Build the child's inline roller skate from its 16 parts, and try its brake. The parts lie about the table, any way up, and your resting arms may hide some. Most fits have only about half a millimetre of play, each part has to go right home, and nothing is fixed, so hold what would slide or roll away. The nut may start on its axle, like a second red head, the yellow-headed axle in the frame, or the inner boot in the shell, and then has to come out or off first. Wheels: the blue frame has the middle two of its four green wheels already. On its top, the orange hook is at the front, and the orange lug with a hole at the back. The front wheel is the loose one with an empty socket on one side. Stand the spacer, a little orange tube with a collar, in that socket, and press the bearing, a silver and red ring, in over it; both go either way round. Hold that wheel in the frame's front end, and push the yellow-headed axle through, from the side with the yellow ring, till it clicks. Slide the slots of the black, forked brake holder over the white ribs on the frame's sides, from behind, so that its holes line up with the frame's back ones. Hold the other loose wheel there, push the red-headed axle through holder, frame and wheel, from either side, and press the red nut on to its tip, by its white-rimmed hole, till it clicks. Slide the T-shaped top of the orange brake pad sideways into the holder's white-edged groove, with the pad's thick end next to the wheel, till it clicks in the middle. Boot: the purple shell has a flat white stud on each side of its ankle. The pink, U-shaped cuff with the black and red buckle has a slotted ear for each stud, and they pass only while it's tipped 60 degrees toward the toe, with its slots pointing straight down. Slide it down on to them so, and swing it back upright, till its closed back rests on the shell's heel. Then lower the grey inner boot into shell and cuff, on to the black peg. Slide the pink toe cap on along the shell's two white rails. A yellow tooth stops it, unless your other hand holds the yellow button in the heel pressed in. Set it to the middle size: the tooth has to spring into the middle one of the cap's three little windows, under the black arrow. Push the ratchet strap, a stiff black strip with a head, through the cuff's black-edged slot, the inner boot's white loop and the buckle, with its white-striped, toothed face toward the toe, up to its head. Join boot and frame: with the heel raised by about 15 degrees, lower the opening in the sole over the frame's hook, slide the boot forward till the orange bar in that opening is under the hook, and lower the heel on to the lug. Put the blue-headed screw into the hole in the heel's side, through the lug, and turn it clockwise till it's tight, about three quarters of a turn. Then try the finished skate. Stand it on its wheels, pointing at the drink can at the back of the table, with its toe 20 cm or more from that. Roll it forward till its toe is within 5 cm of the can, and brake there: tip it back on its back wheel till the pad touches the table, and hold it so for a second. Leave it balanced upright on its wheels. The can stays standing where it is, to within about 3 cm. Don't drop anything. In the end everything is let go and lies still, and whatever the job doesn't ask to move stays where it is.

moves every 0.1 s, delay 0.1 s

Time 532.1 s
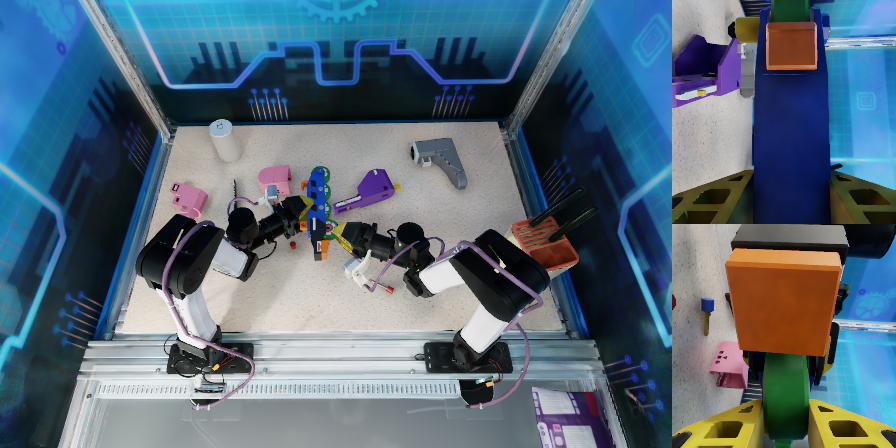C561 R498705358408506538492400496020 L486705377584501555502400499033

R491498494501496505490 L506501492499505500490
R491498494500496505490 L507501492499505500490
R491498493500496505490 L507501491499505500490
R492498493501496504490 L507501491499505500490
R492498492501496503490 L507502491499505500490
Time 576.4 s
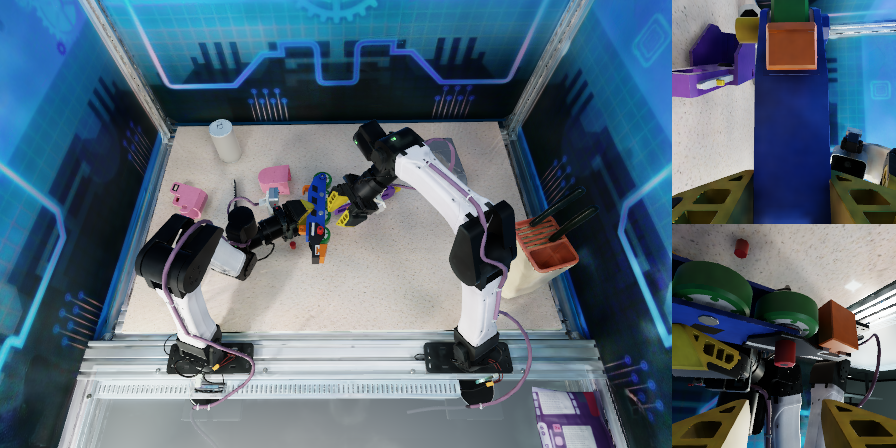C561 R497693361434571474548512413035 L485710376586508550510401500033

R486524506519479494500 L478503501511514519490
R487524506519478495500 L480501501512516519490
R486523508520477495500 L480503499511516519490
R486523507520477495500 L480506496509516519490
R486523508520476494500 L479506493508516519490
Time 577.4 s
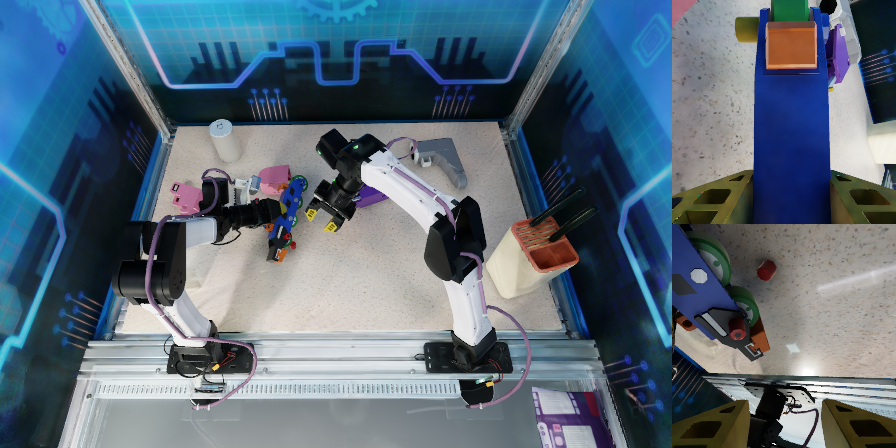C561 R488704362452585479583536458035 L464721382581545539556422473033

R487524506518475493500 L473496488506516518490
R488524507517474493500 L471495488505515519490
R488525508517474493500 L471496487504515519490
R488525508517474492500 L471496486502515519490
R489526506516474491500 L471495486502514518490
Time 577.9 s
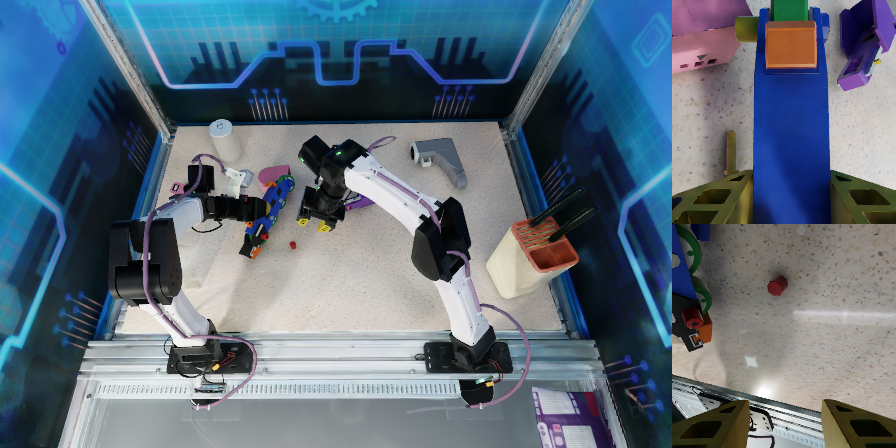C561 R483709363461591485592538489035 L451721384569562536571447455033

R487525506516474491500 L472494486501514518490
R489525505516473491500 L472493485500514518490
R490525505515473491500 L472491485500514518490
R490525506515473490500 L472490486501513518490
R489525507515473490500 L473489485501513517490
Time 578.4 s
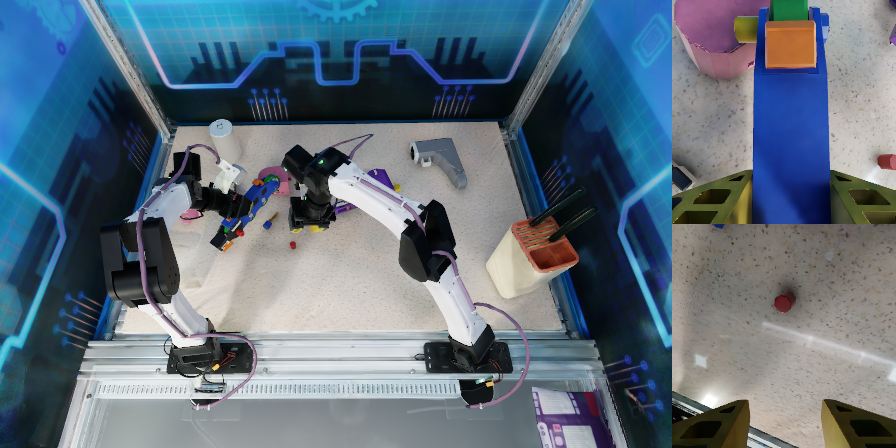C561 R478714363469594491592533522035 L439719386553577537576476440033

R490526506515473490500 L474488485501513516490
R494522504511480491500 L483487485499510510490
R494521505511480491500 L485485486500509508490
R492520507512480491500 L488484486500508507490
R492519506510482492500 L491484486499507505490
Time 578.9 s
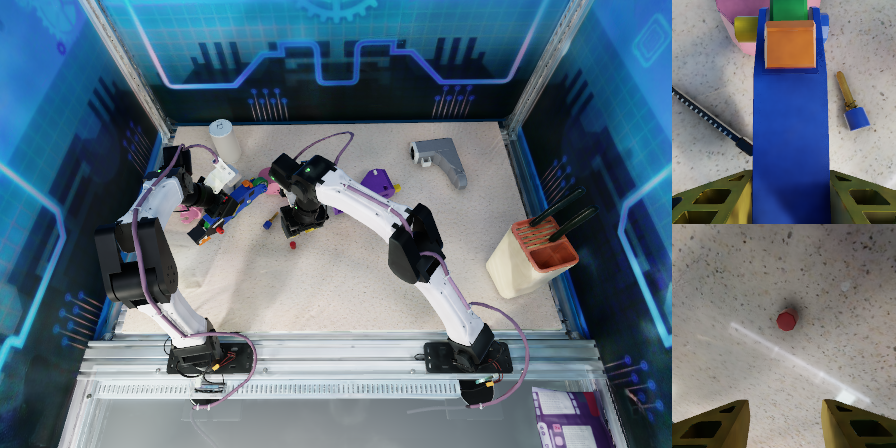C561 R475718364475597497585523548035 L429719387539584537572497431033

R492522504510482491500 L492481487499506504490
R492522504509482491500 L493480488500505503490
R493521505509483491500 L495480488499505502490
R493520505509483492500 L497481487498503500490
R495520504508484491500 L500480487498502498490
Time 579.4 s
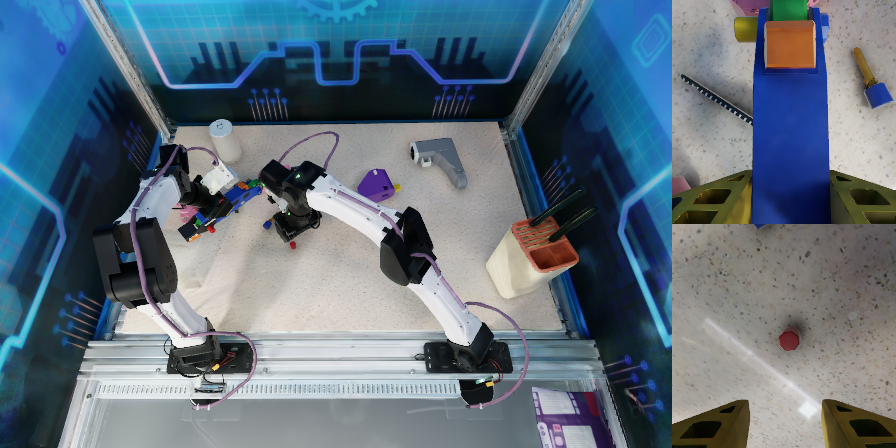C561 R472721364480598503574513566035 L425718387532587537567506426033

R494518504508485492500 L502481487498502496490
R493519504507486492500 L503481486497501496490
R495519503507487492500 L503481486497501496490
R496517503506490493500 L503481486497501495490
R498515502504492494500 L504483487497501495490
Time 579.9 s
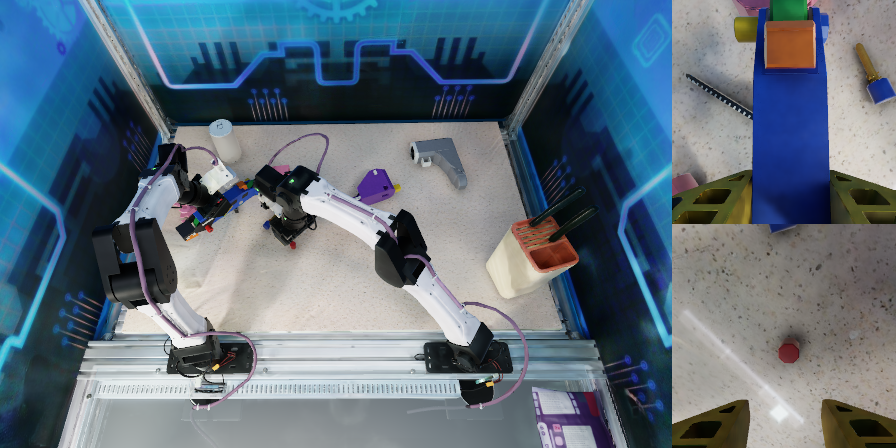C561 R470723365483598507566506575035 L424717387532587537567507426033

R498515503503495494500 L506489487497501495490
R499515503503496495500 L508497487495501496490
R498515502502496495500 L507504488494501496490
R499515501502496495500 L505505492495501498490
R499514501501497496500 L503504496497501499490
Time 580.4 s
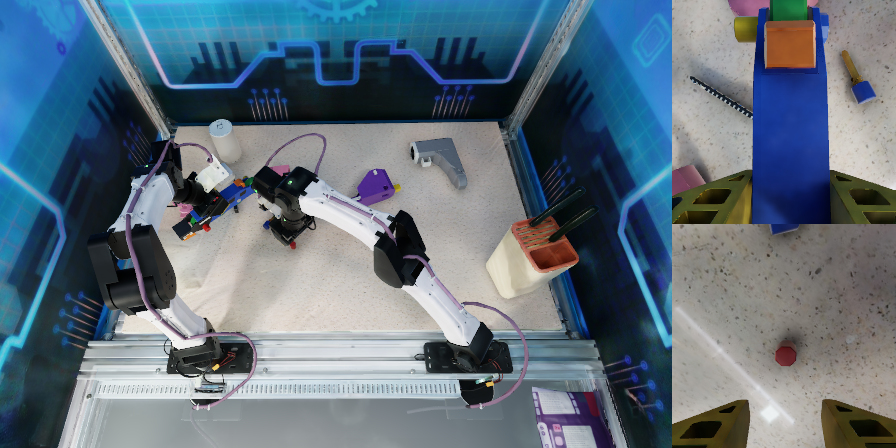C561 R470725365485598509563503578035 L425713384535586536567504426033

R500509500501498497500 L501503499
L501503501
R499497502 L500502502
R499497501 L500502502
L500502502
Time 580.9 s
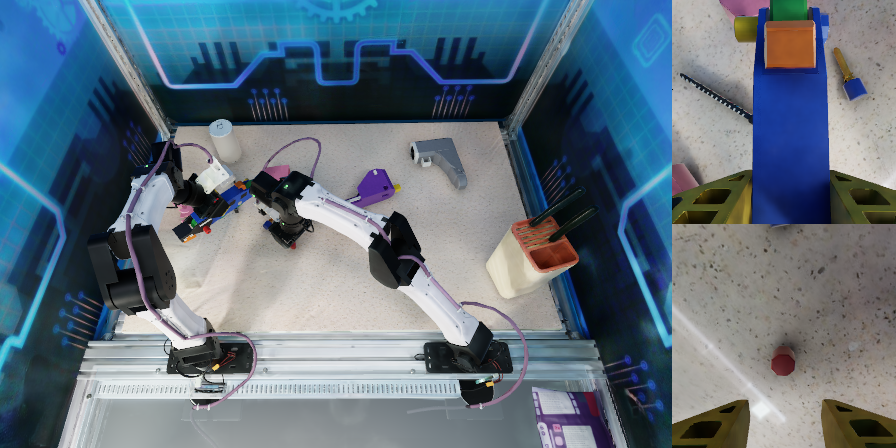C561 R469727366487599510562500579035 L425713383535587535566503425033

L500503501
L500503501
L499503501
L499503501
L499503501
L500503501
L500502501
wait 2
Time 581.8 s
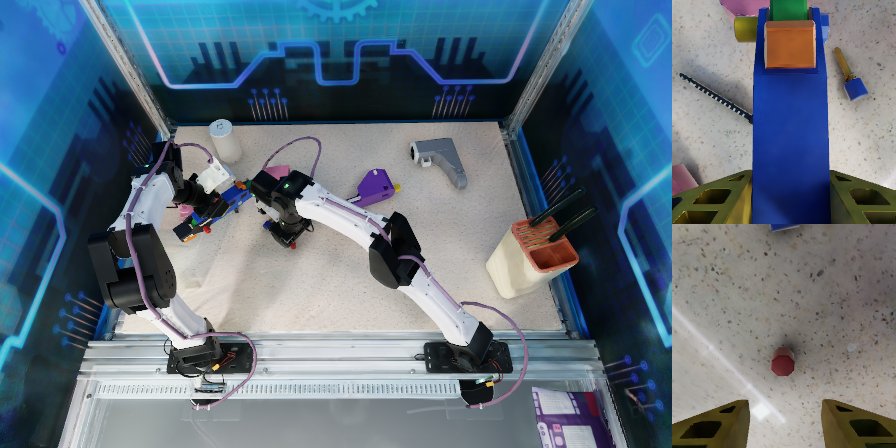C561 R469727366487599510562500579035 L425713383535587535566503425033

hold
R500510499
R500520499
R499526500
R495522502
R490512506503499505500
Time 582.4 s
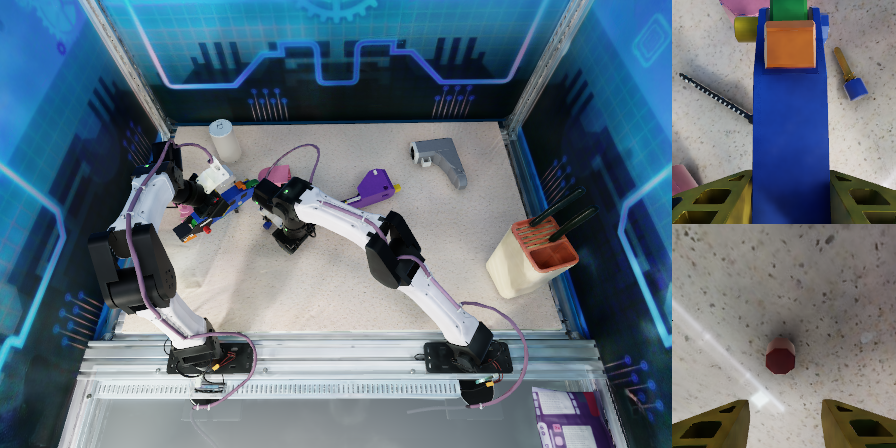C561 R472734364492599507561500579035 L425713383535587535566503425033

R490510506503499505500
R490507506503499505500
R491507505502499504500
R492506504502499503500
R493508504502499503500
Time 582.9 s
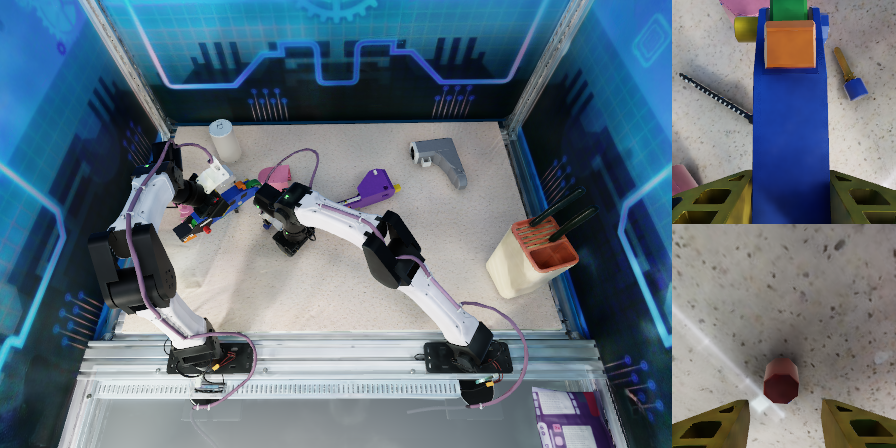C561 R471738364490599508561500579035 L425713383535587535566503425033

R494511504
R495514504
R494511504
R495509503
R496508503
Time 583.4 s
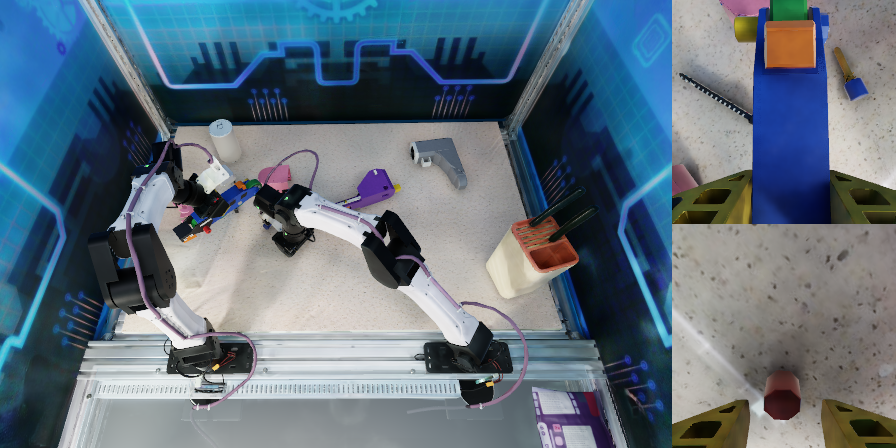C561 R470740365489599509561500579035 L425713384535587535566503425033

R496507502
R497507502
R497507502
R498507502
R498504501
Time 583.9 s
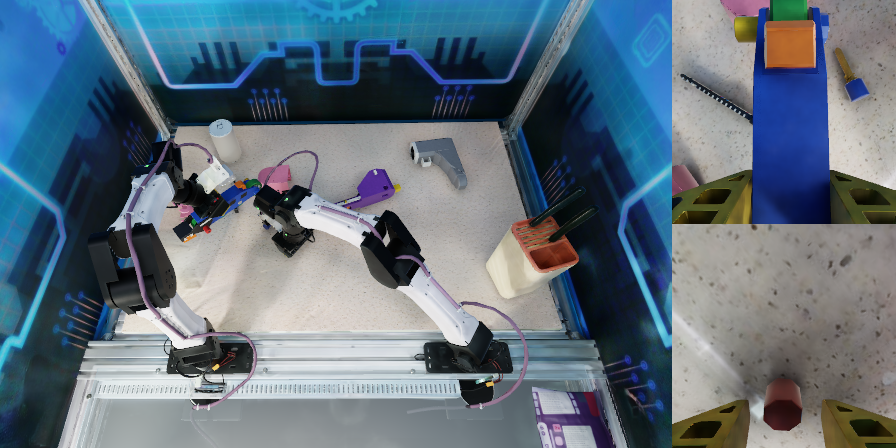C561 R470741365488599509561500579035 L425713384535587535566503425033

R498502501
hold
hold
hold
R500500500500500500472
